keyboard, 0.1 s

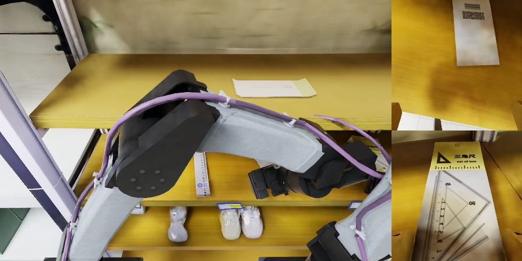R 481 479 366, 18 45 87, 98 1 -21, 73. L 192 448 353, 0 75 66, 95 -19 23, 92. Camera 526, -1 65 76, 100 1 0

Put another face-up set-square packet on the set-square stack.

R> f1 x6 L> d12 w7 i2 j1
